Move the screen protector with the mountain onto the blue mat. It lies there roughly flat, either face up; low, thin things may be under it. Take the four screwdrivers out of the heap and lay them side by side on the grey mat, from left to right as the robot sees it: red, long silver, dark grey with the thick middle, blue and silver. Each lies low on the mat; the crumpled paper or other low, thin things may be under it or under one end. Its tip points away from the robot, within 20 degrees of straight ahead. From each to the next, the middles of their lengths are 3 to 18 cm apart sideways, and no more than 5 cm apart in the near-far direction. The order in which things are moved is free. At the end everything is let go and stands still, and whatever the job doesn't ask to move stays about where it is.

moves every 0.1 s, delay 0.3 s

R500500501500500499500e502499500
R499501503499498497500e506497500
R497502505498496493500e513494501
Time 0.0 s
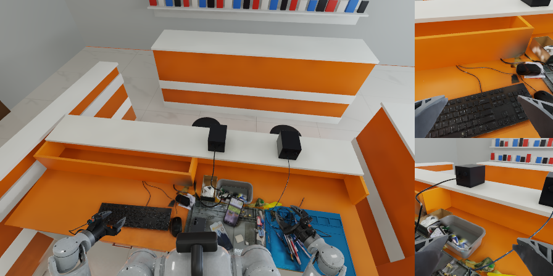C549 R585743340462526589592500539080e560751228 L385745337531558576593499463079e399739224

R496503508497494489500e520490501
R494504510496492486500e526486502
R492505513495489483500e532483504
R490506515495487480500e536479507
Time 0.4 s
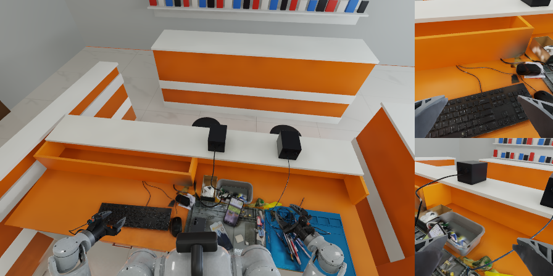C549 R585743342461532586590492543080e565748229 L385745337531558576593499463079e399739224

R488508516495485478500e539475510
R485510516494483476500e540471514
R482512517494481474500e541467519
R478513517495478473500e541464524
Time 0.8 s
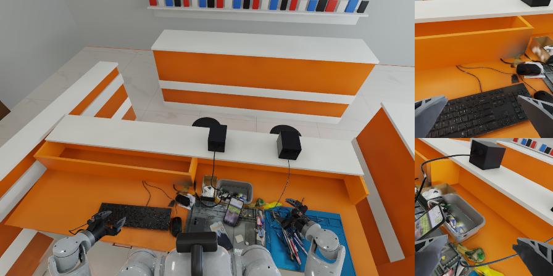C549 R582746348458548577576473559080e578740232 L385745337531558576593499463079e399739224

R475516516495476473500e539461529
R472519515495474473500e536460535
R468522512496471473500e532459541
R465524509496469474500e527459547
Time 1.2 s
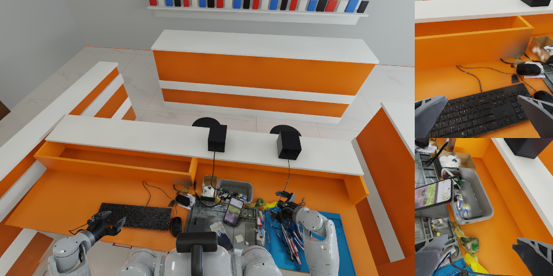C549 R574751355461569561542455579080e594727241 L385745337531558576593499463079e399739224

R462527506496467474500e522460553
R459530502496466475500e516462558
R457532497496465478500e509466560
R456533492496463480500e501470562
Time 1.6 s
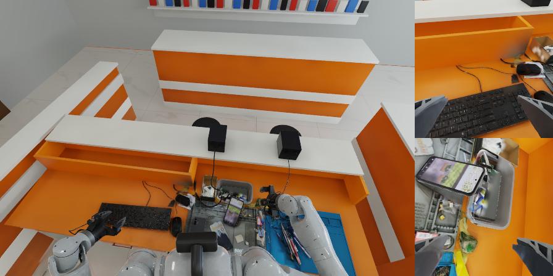C549 R562759360469585542487452587080e605711259 L385745337531558576593499463079e399739224

R456534487496463481500e495474564
R455536481495463483500e488478564
R458533478496463484500e483481562
R460531475496463487500e478487558
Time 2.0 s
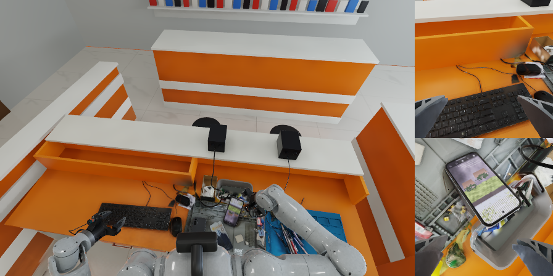C549 R545772358480595525434468568080e607699283 L385745337531558576593499463079e399739224

R462532469495464489500e474492554
R466530468496467490500e471495550
R469528466496469492500e470499545
R473525465495471493500e470501539
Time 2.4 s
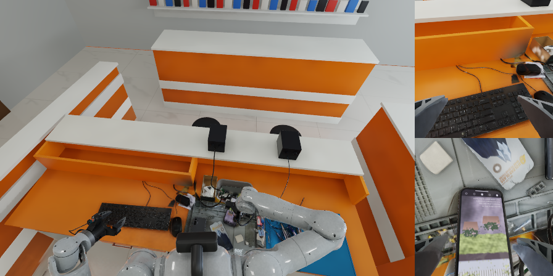C549 R529784350490599512404487526080e600693306 L385745337531558576593499463079e399739224

R477522467495474494500e470503534
R480518470496477495500e472504528
R484515473497480497500e476504522
R488512477497484498500e481504516
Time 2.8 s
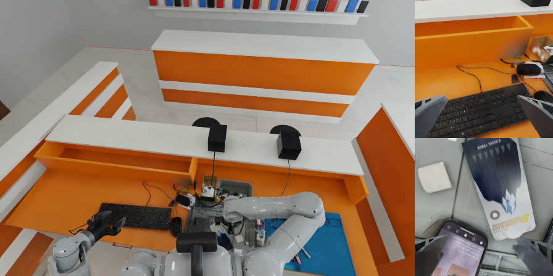C549 R517794338496600504401497486080e589692322 L385745337531558576593499463079e399739224

R493509483498489498500e486503511
R496505490499494499500e491502507
R499502494e496501503
R500501498
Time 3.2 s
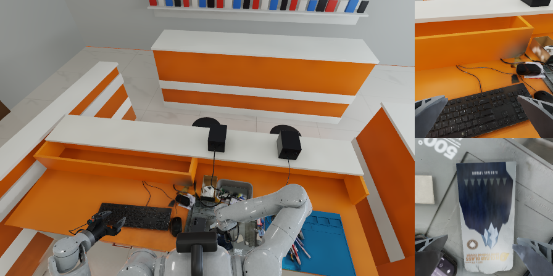C549 R512798330499600501406499466080e581693329 L385745337531558576593499463079e399739224

hold
hold
hold
R500502500
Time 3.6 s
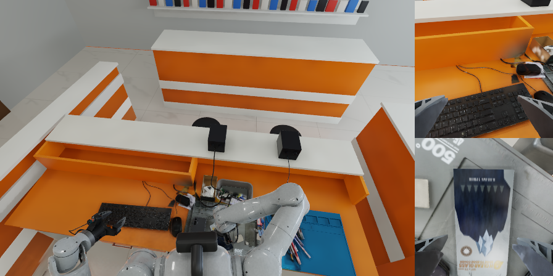C549 R512799328500600500407500463080e579693331 L385745337531558576593499463079e399739224

R500503500
R500504499e488487507
R500504500e484482508
R502502504
R502503503
R501503501e487488506
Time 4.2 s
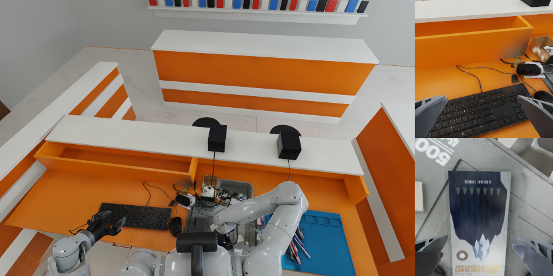C549 R511801327499600499407499462080e577691332 L385745337531558576593499463079e399739224

R500504501e483484507
R502503504
R501503503
R500503502
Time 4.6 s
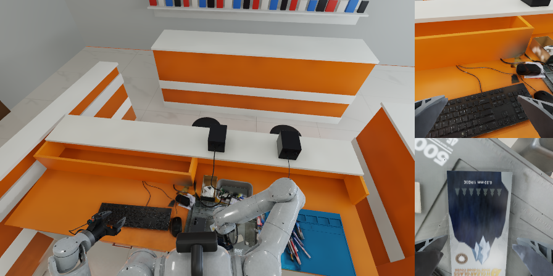C549 R511802327499600499407499462080e573688334 L385745337531558576593499463079e399739224

R500503501e486490505
R500504500e484488505
R503503503
R502503502
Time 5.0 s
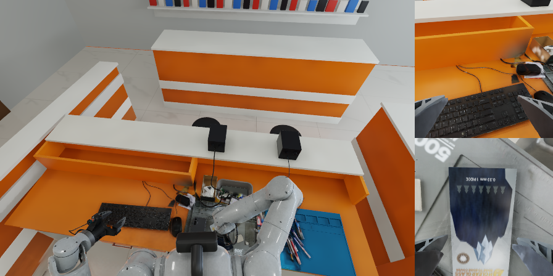C549 R511804327499600499407499463080e570686335 L385745337531558576593499463079e399739224

R500503502
R500504501e487493504
R500504501e485492504
R502503503
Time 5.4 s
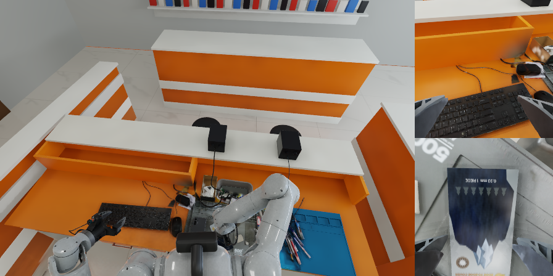C549 R512805328500600500407500462080e566683336 L385745337531558576593499463079e399739224

R501502503
R500502501
R500502501e490495502
R500503501e488493503
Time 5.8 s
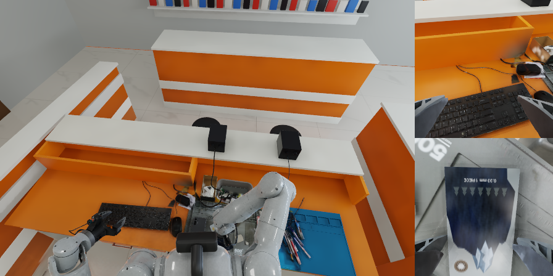C549 R512806328500600500407500462080e562681338 L385745337531558576593499463079e399739224

R501502502
R500500500
hold
R500499500
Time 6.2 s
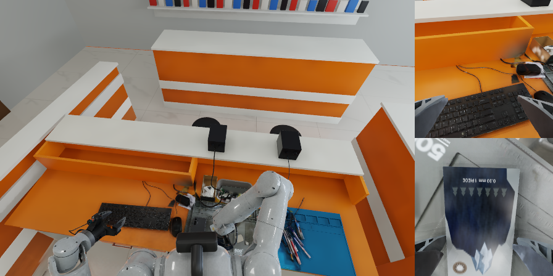C549 R511806327500600500408500462080e560680338 L385745337531558576593499463079e399739224

R500498500
hold
R500499500
R500500500
hold
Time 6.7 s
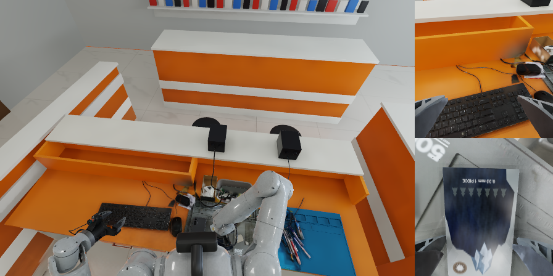C549 R511806327500600500407500462080e560680338 L385745337531558576593499463079e399739224

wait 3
R500500500500499500487
R501500500500499500487
R501500500500499500492
R500500500500500500493
R500500500500500500493
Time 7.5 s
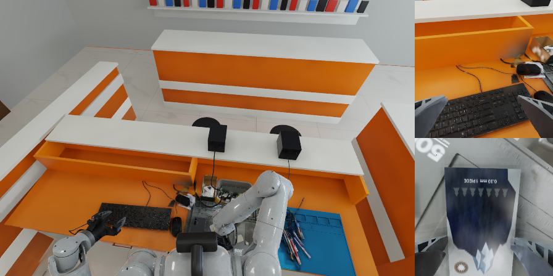C549 R511806327500600500407500462074e560680338 L385745337531558576593499463079e399739224

R500500500500500500493
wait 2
R500496500
R500492500
R499486501
R499483501
R504482501
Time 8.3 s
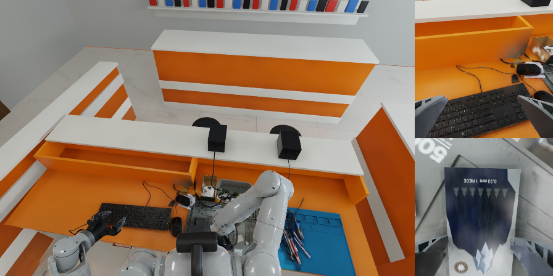C549 R512805327500600500408500462074e561678337 L385745337531558576593499463079e399739224

R509482500
R520480498498504503490
R529479495495508506490
R539474495494513508504
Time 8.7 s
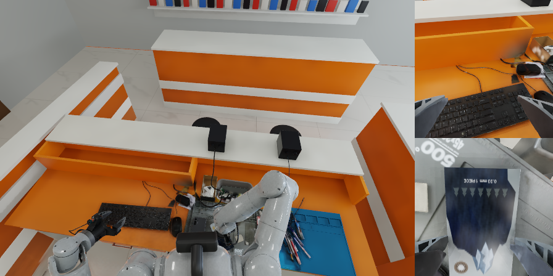C549 R513799327500600500408500462074e565674333 L385745337531558576593499463079e399739224

R545470494493515509500
R546468495493516510490
R545468497493516510490
R545468499494516511504
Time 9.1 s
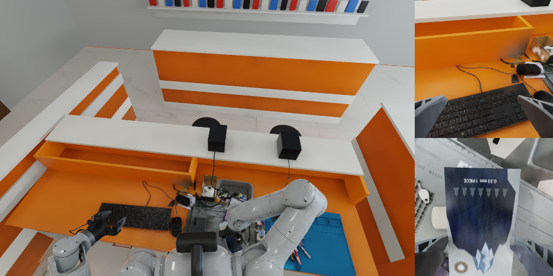C549 R528789322489599489404487475074e585667312 L385745337531558576593499463079e399739224

R547468502495517510500
R542473502496514507490
R537479502497511504490e487477473
R519489502499506502504e490485490
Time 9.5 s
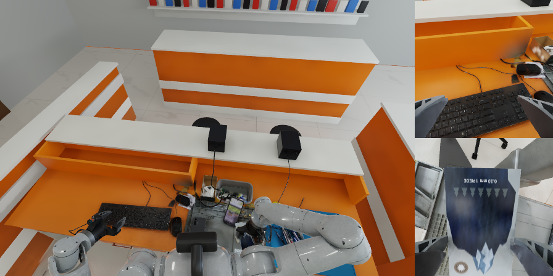C549 R545777318471594481405470498074e597663284 L385745337531558576593499463079e399739224

R510497502
R502499501500501500490
R501500501
R501500501500500500504
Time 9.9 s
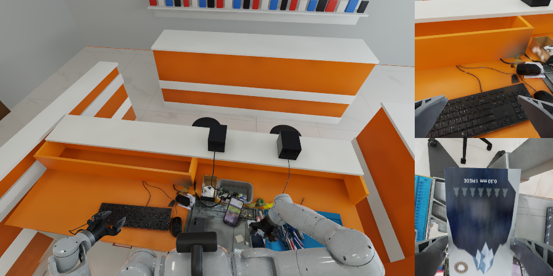C549 R554771318466592481406466507074e595658274 L385745337531558576593499463079e399739224

hold
R501500501500500500490
R505503499500502499490e497495502
R515511496499506496504e488486511
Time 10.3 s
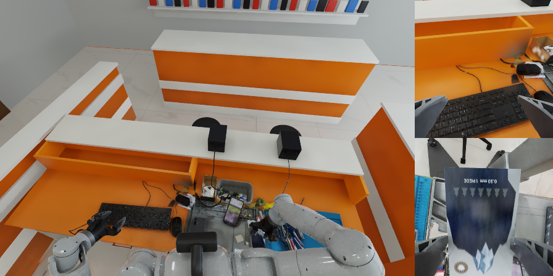C549 R554771318465592481406466508074e595657275 L385745337531558576593499463079e399739224

R533520490497511492500e477475525
R550524484496512487490e465469540
R562523480497509484490e455471553
R566517479497503483504e449480562
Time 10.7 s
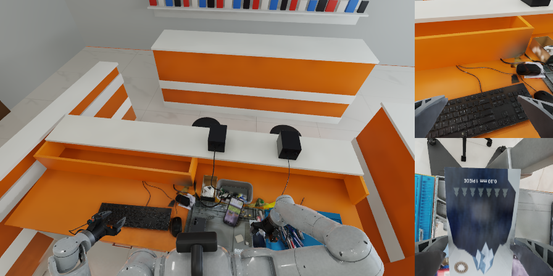C549 R558774318467593484406469513074e591654278 L385745337531558576593499463079e399739224

R564509479497497483500e447491565
R553503484497492486490e449502560
R538499488497491490490e458508549
R523498492497493494490e473508531
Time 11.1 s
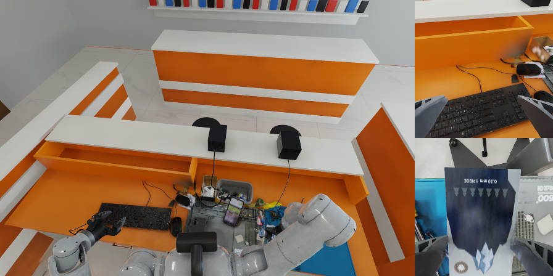C549 R583782313487598486403490521074e573645299 L385745337531558576593499463079e399739224

R510499494498497497490e488505513
R504500497
hold
hold
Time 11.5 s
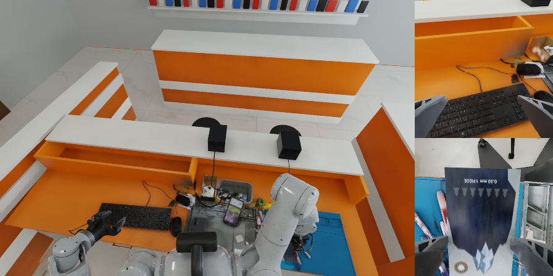C549 R593781310498599483401500512074e561646314 L385745337531558576593499463079e399739224

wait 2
R503501502e503501499
R512503509502499501490e514503496
R526506517505498502490e528507491
R539509522508499502490e540511485
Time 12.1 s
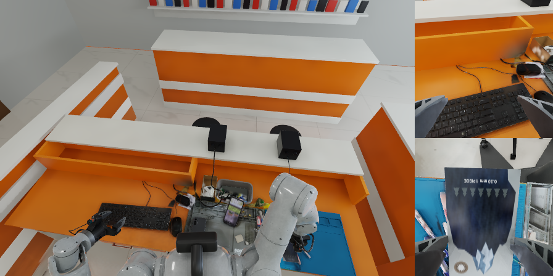C549 R594781310498599483401500513074e563647314 L385745337531558576593499463079e399739224

R550513522509500501490e547517479
R558517517509500500490e552523475
R563521508508501499490e552530472
R564525498506502499490e548535470
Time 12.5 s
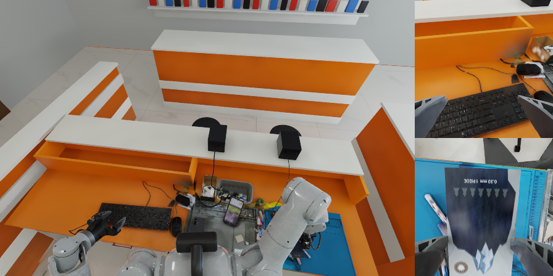C549 R608785317496600491400497509074e575652309 L385745337531558576593499463079e399739224

R560528489504503499490e543538470
R552528483503503498490e535538472
R542527480502502498490e527534475
R530522482e519528481
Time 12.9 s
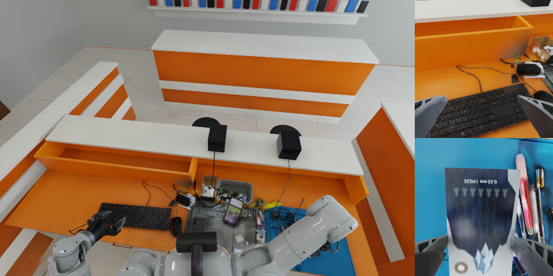C549 R633795316498600499400498510074e593663298 L385745337531558576593499463079e399739224

R518514488500502499490e511518488
R508505496e504507495
R502501501
hold
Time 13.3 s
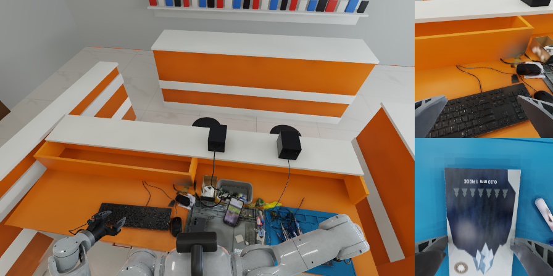C549 R646803308500600499401500512074e601674291 L385745337531558576593499463079e399739224

hold
hold
hold
hold
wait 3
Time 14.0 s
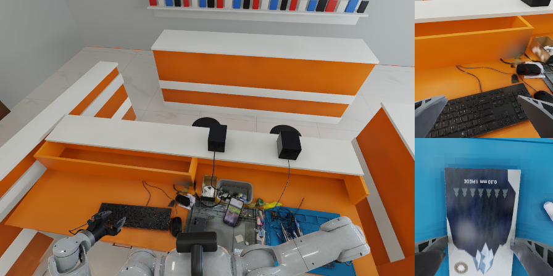C549 R646804308500600500401500512074e602675290 L385745337531558576593499463079e399739224

R500501500
R500502500
R500503500
R500504500
R500504499
R500503498
R500503498500500500504
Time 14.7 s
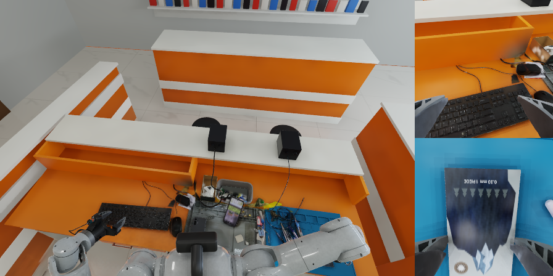C549 R646805309500600500401500512074e603676289 L385745337531558576593499463079e399739224

R500503498500500500490
R500502499500500500493
R501502499500500500493
R501502499500500500493
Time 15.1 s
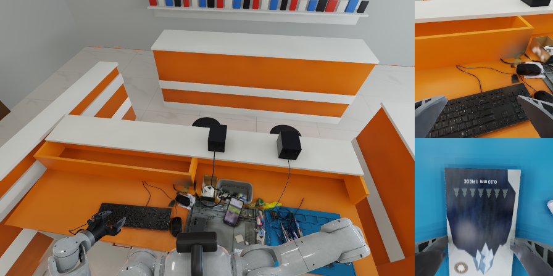C549 R646806309500600500401500512074e603677289 L385745337531558576593499463079e399739224

R500503498
R499503499
R500500500
hold
